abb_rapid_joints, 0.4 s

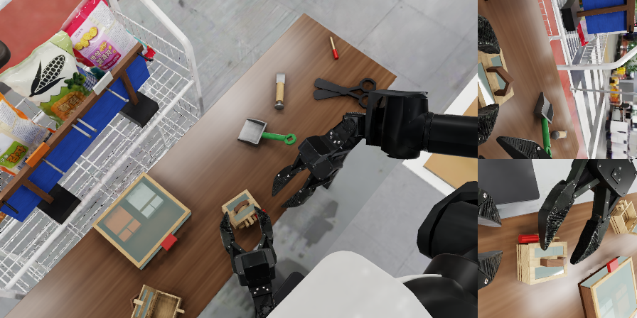R joints 31 -63 -2 -113 -17 8 49, 292 -250 62, 18 68 -71, 97 -25 0, 29. L joints 15 5 -46 -103 -3 14 10, 338 -165 71, 75 -57 -34, -60 -80 1, 59. Camera 169 43 1054, 24 -29 -93, -76 -65 0
T_ROB_R: MoveAbsJ [31.1,-62.7,-2.1,-113.3,-17.0,8.0,49.3], vmax, fine, tool0;
T_ROB_R: g_MoveTo 29.0;
T_ROB_L: MoveAbsJ [14.9,5.5,-45.8,-103.4,-3.4,14.4,9.7], vmax, fine, tool0;
T_ROB_L: g_MoveTo 59.3;

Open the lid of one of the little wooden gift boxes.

T_ROB_R: MoveAbsJ [26.9,-61.5,2.1,-112.0,-15.7,8.2,49.6], vmax, fine, tool0;
T_ROB_R: g_MoveTo 28.3;
T_ROB_L: MoveAbsJ [9.8,7.3,-49.5,-100.8,1.6,13.9,13.6], vmax, fine, tool0;
T_ROB_L: g_MoveTo 58.4;
